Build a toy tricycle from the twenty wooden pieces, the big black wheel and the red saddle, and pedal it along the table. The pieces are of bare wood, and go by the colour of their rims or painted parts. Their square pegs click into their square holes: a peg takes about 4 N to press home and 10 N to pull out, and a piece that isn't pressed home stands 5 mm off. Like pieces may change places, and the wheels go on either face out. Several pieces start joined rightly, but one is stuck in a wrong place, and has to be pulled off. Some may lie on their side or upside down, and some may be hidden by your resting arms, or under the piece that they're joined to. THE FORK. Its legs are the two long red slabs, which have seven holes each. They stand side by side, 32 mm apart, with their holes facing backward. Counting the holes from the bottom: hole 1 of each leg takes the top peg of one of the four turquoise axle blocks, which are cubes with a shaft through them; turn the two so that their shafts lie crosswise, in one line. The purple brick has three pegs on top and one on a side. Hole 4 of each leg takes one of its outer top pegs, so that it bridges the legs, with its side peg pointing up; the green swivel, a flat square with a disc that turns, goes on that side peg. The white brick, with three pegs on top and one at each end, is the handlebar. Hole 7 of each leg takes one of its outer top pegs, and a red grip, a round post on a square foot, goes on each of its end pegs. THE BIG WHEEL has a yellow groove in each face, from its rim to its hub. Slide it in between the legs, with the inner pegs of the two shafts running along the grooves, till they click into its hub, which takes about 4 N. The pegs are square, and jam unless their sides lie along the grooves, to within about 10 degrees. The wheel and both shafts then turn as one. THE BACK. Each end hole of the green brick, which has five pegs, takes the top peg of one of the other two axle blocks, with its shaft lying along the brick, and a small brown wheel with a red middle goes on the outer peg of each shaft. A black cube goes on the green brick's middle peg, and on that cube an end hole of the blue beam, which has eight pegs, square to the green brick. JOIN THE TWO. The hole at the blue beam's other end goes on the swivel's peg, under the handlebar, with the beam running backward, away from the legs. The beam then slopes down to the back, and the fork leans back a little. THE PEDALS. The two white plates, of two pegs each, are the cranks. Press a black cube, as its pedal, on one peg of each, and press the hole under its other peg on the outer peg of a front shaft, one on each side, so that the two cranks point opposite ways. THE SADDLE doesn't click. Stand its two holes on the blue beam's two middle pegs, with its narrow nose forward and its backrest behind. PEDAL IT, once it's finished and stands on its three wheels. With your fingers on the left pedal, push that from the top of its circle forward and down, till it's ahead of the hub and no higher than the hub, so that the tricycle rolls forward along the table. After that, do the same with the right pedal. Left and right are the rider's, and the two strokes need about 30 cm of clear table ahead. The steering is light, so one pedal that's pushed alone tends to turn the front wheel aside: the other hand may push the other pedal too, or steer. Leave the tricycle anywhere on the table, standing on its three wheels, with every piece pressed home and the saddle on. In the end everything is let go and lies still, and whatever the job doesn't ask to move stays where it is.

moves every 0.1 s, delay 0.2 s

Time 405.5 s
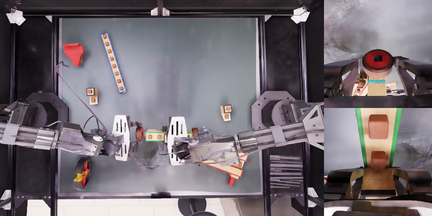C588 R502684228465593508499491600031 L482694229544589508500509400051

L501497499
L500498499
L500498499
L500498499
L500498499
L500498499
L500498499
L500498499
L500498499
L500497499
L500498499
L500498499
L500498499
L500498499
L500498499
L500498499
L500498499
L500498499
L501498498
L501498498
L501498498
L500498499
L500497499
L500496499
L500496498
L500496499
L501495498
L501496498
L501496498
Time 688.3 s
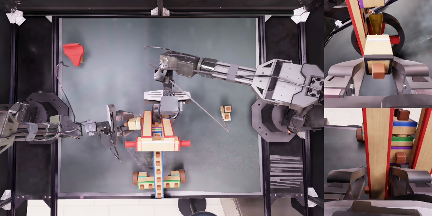C588 R506680238498556417600505501031 L482697242593534516501456590030

R501510503 L499496499
R502510503 L500495500
R502510503 L500494500
R502510503 L500493500
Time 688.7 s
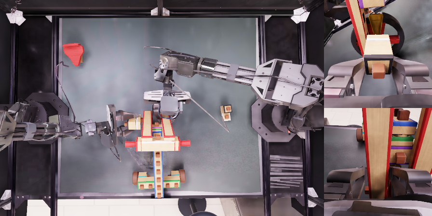C588 R506680238498556417600505502031 L481697242592535516502456590030

R502510502 L500493500
R502510502 L501491500
R501510503 L501491500
R502510503 L501490501
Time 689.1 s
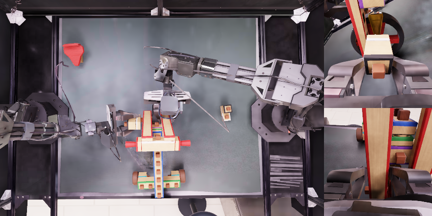C588 R505680238498556417600506502031 L481697242592537515502456590030

R502510503501501497490 L501489501
R502509502 L501489500499500497490
R502509502501500497490 L501490500499500497490
R502510502501500497490 L501491500500500497490
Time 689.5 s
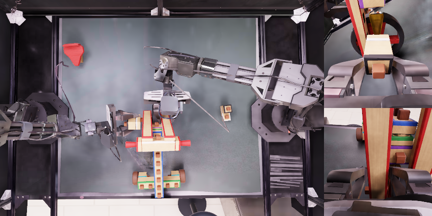C588 R505680238498556417600506502031 L481696242591537515503456590030

R502510502501501497490 L502490501500500496490
R502509502501501497490 L502490500500500496490
R502510502501500497490 L501491500500500497490
R502510502501500497490 L502490501500500496490
R502510502501501497490 L501491500500500497490
R502509502501501497490 L502490500500500496490
R502509502501501497490 L501491501499499497490
R502510502501501497490 L505492500499499497490
R502510501501500497490 L508492499500500496490
R502509501501500497490 L509491498500500496490
R502510502501501497490 L511493498500500496490
R502510502501501497490 L514493498500500496490
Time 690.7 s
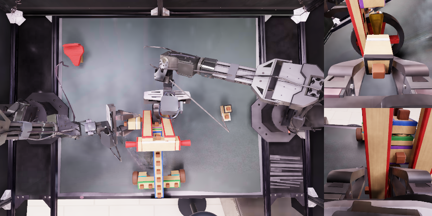C588 R505680239498556417600506502031 L481696242591538516503456590030

R502509502501501497490 L513494497500500497490
R502509502501501497490 L511493497500501496490
R502509502501501497490 L509492498500501495490
R501509502501501497490 L507492498500501493490
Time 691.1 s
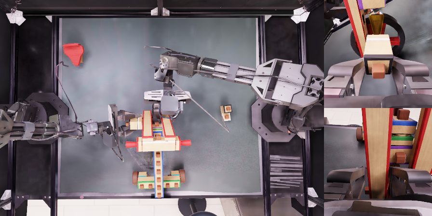C588 R506680239498556417600506502031 L483697242591537516502456590031

R501510502502501497490 L507492498499500492490
R500510502502501497490 L505492498500501492490
R500510502 L505492498500503493490
R500510503 L505492498500504495490
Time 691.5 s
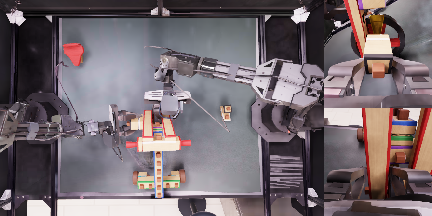C588 R506680238499556417600505502031 L484697242593535516501456590031

R500510503 L504492497500505497490
R500510503 L504493497500502499490
R499510503 L503493498499500501490
R499510503 L504493497499498502490
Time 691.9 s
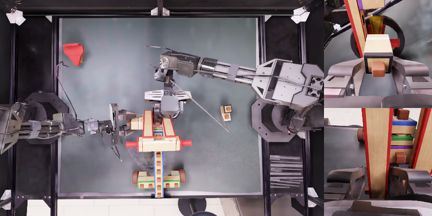C588 R506680238499556417600505502031 L484696242594532513503456590030

R500510502 L505493497500496502490
R500510502 L505493498500495502490
R500510503 L505494498499495502490
R500510503 L505493498499498499490
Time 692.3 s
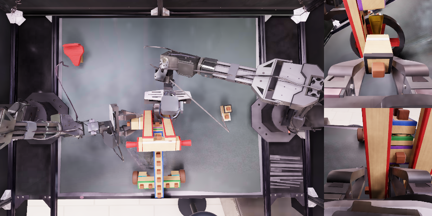C588 R506680239499556417600505502031 L484696242592537515503456590030

R500510503 L505493498499501497490
R500510502 L505493498499502496490
R499510503 L505493498499502495490
R499510502 L505493498500502495490
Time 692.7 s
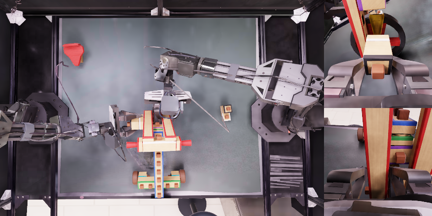C588 R506680238499556417600505502031 L484696242590539518502456590030

R499510503 L505494498500502496490
R499510502 L504493498500501496490
R499510502 L504493498500501496490
R499510502 L504494498500501497490
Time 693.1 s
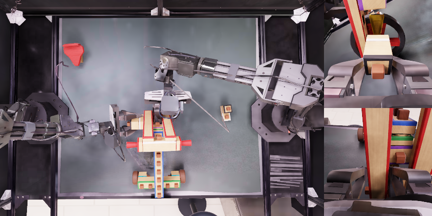C588 R506680238499556417600505502031 L484696242591538516502456590030

R499510503 L504494497500501497490
R499510503 L505493497500501496490
R499510503 L504493498500501496490
R499510503 L502495497500501497490
R499510503 L500497498
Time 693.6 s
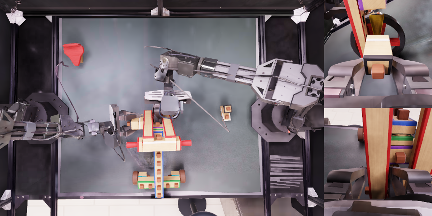C588 R506680239499556417600505502031 L484696242591537516502456590030

R499510503 L498499498
R499510502 L496500497
R500510502 L495501497
R501509502 L494503496
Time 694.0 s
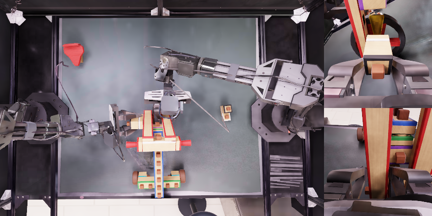C588 R506680239499556417600505502031 L484697242592536516502456590030

R501509502 L492504496
R502509502 L491506496
R503509502 L492506496
R503509502501500497490 L493505496
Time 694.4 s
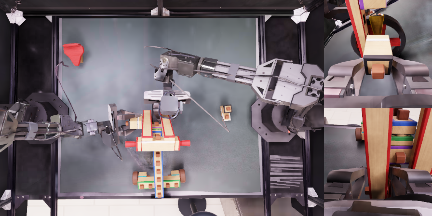C588 R505680239497556417600506501031 L483697243593534516500456590030

R503509502 L493505496
R504509502501499497490 L494505496
R504509501501499497490 L494505496
R503509502501499497490 L494506496
R503509502501500497490 L494506496
R504509502501500497490 L494506496
R504509502502500497490 L495504496
R504509501501499497490 L495505496
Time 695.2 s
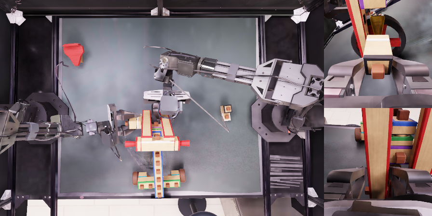C588 R505680239497556417600506501031 L482697243593533516500456590031

R504509502501499497490 L495505496
R504509502501499497490 L495505496
R504509502501500497490 L495505497
R504509502502500497490 L495505496
R504509502502499497490 L495505497
R504509502501499497490 L497505497
R504509503502500497490 L498504497
R505509502502499497490 L499504497
R504509502502500497490 L500503497
R504509502502499497490 L502503498
R504509503501500497490 L502502498
R504509503501500497490 L502502498
R503510502502500497490 L502502498
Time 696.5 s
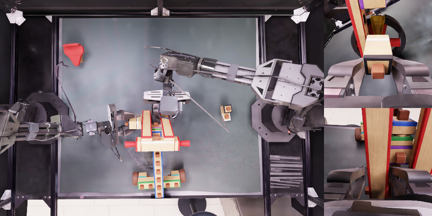C588 R505680238497556417600506501031 L482697242593534516500457590031

R503510502502500497490 L501502498
R503509502502500497490 L501502498
R503510503502500497490 L501503498
R503509503502500497490 L501502498
R503509503502500497490 L501502498
R503509503502500497490 L501502498
R503510503502500497490 L500503498
R503509503502500497490 L501502498
R503509503502500497490 L504500498
R503510503502500497490 L507497499
R503510503502500497490 L510495498
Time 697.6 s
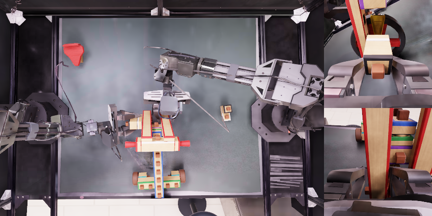C588 R505680238498556417600506501031 L483697242593534516501457590031

R502509503 L513493499
R501509503 L512493499500500501490
R500510503 L510494499500500502490
R500510503 L509494500500498502490
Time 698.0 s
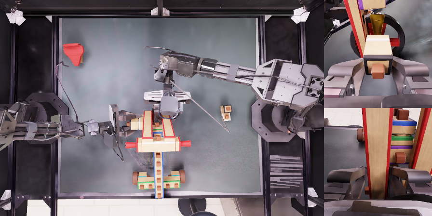C588 R506680238499556417600505502031 L484697242592537515503456590031

R499510503 L509494500500497501490
R499510503 L508494500500496497490
R499510503 L508493500500496493490
R499510503 L508493501500499490490
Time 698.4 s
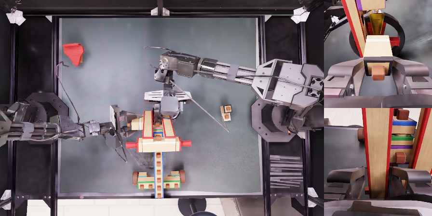C588 R506680238499556417600504502031 L484697242590540517503456590031

R499510503 L507493500500502490490
R498511503 L506493501500504492490
R498511503 L506492500499506494490
R498510503 L506493500499505498490
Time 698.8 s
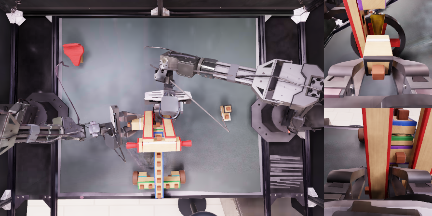C588 R506680238500556417600504503031 L485697242592534517500456590031

R498511503 L507493499500505502490
R498510502 L506493499500501503490
R498510503 L506493499500498503490
R498510503 L506494499500497499490
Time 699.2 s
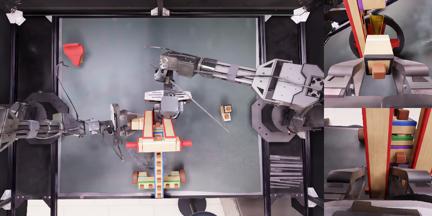C588 R506680238500556417600504502031 L485697242593536512505457590030

R498510503 L506494500500497496490
R498510503 L507493499500498495490
R499510503 L506493500500499496490
R499510503 L507493499500500497490
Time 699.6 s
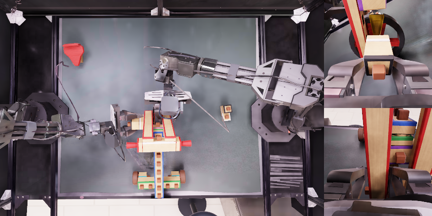C588 R506680238500556417600504502031 L485697242591538515504456590030

R498511503 L506493500
R499510502 L506494500
R499510503 L506493500
R499510503 L506493500
R499510502 L506494500
R499509502 L504496500
R498507502 L502497500500500497490
R498506503 L500499501
R498505503 L498501501
R498504503 L496502501
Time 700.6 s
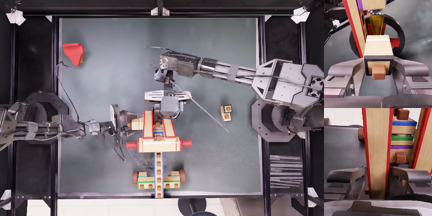C588 R506680238500556417600504503031 L485697242592536515502456590030

R499502502 L494504501
R499502503 L495504501
R500502503 L496503501
R500502503 L497503500
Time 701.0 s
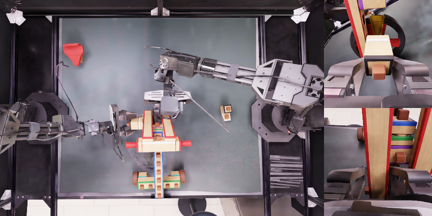C588 R506680238499556417600505502031 L484697242593534515502456590030

R500502503 L497503500
R500503502 L497503500
R500502502 L497503500
R500502503 L497503500
R501502502 L497503501
R500502502 L497503500
R500502502 L497503500
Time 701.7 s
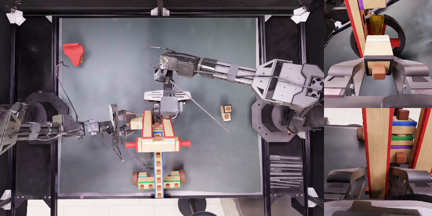C588 R506680238499557418600504502031 L484697242593534515501456590030

R500502502 L497503500
R501502502 L497503500
R501502502 L497503500
R501502502 L498502500
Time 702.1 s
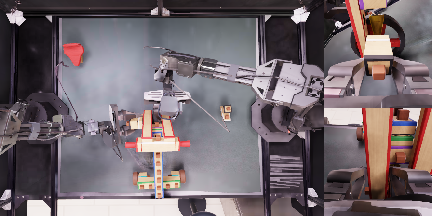C588 R506680238499557418600504502031 L484697242593533516501456590030

R501502502 L498503500
R501502502 L498503500
R501502502 L498502500
R501502502 L498503500
R501502502 L498502500
R501502502 L498502500
R501502502 L498502500
R501502502 L498502500
R501502502 L498502500
R501502501 L498502500
R501502502 L498502500
R501502501500500499517 L498502500
R500501500500500499517 L499502500
R501501500500500500514
R498497498
R498496498
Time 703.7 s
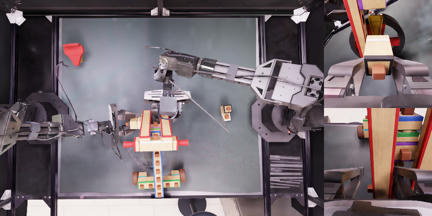C588 R506681239500558419600502501045 L483697242593534515501456590030

R498496498
R499496497
R499496497
R499496497
R499496497
R499495497
R499496497
R499496498
R498495497
R499496498
R499496498
R498495497
R499496498
R499496497
R499495497
R499496498
R498495498
R499496498
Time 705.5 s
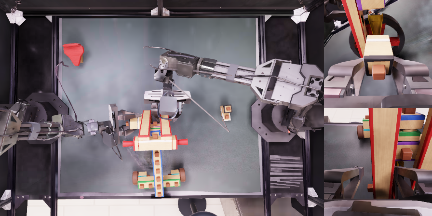C588 R506682239500558419600502501046 L483697242593534515501456590030

R499496498
R499497498
R499496498
R499496498
R499494502
R499493506
R499487516500500500507
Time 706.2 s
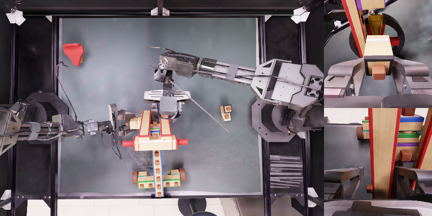C588 R506681239499558418600503501046 L483697242593534515501456590030

R498481524500500501507
R503481529503500501505
R507485528505500501500
R516494517511500501500
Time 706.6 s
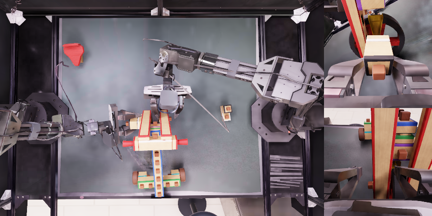C588 R506678243500557418600503502052 L483697242593534515501456590030

R523498509517499502500
R530505500520498502500
R533510494521498502500
R534513491522497502500
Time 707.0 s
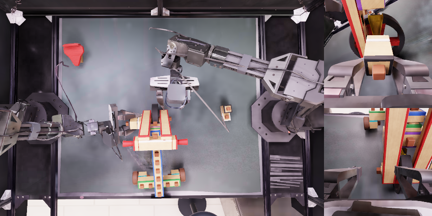C588 R512676251499568426600503501053 L483697242593534515501456590030

R535514491522497502500
R535516492522497501500
R534516493522498501500
R534517494521498501500
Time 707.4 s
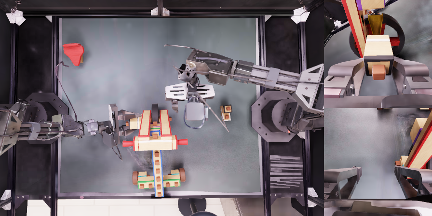C588 R524681249499584446600504505053 L483697242593534515501456590030

R534516493521498501500
R534517494521498501500
R534517494522497501500
R534518494522497501500
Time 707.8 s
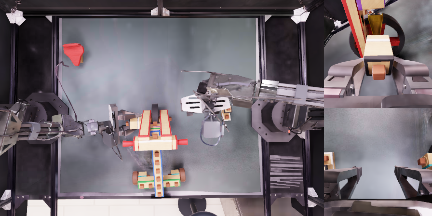C588 R535685247498594466600504507053 L483697242593534515501456590030

R534518494522497501500
R534519494522497501500
R533519495522496500500
R532518495521496500500
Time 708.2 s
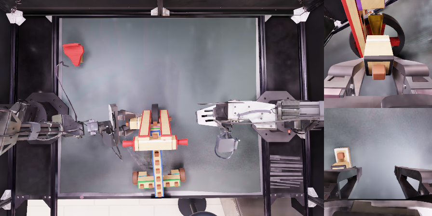C588 R547690245497600491600504509053 L483697242593534515501456590030

R528516496519496500500
R522513498515496500500
R517511499512497500500
R515510500511497500500
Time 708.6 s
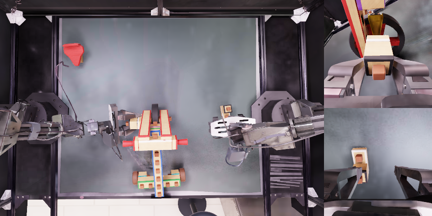C588 R559696242496598517599503511053 L483697242593534515501456590030

R514509500510497499500
R511508499509497499500
R508506499507498499500
R507506500506498499500
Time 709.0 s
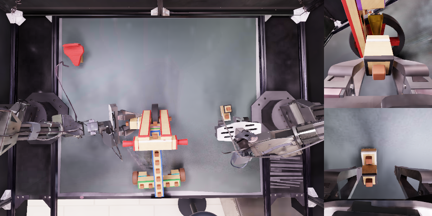C588 R564698242494596528599503513053 L483697242593534515501456590030

R508507501506498498500
R508508501506498498500
R508508500506498498500
R505506501505498498500
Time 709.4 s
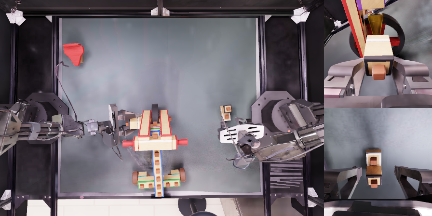C588 R566699241493594532599503513053 L483697242593534515501456590030

R503505501504498498500
R501504502503499499500
R501504502
R501504502
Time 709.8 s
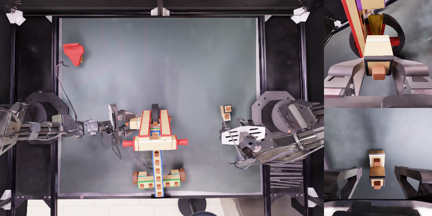C588 R568700241493593536599502514053 L483697242593534515501456590030

R501504502502499498500
R501504501
R500504501
R500504502
R500503501
R500503501
R500503501
R499503501
R500503501
R499503501
R499503501
R499503501
R500504501
R500504501
R500502501
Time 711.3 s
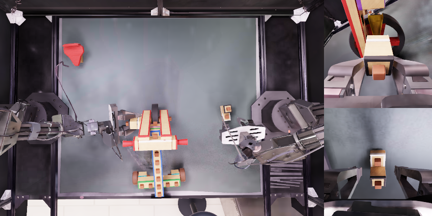C588 R568700241494593536599501513053 L483697242593534515501456590030

R499502501
R499502501
R499502501
R500502501
R499502500
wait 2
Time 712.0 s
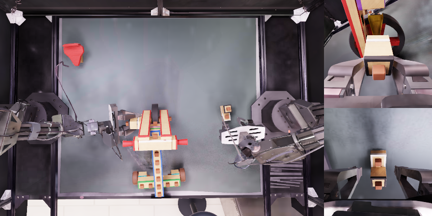C588 R569700241494593537599501514053 L483697242593534515501456590030

hold
hold
hold
hold
hold
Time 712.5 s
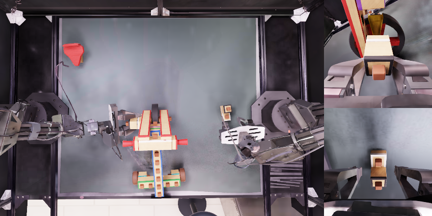C588 R569700241495593537599500514053 L483697242593534515501456590030

hold
R500501500 L501499499
R500503501 L501499500
R500505502 L501498499
R500507503 L501497500
R501508505 L501497499
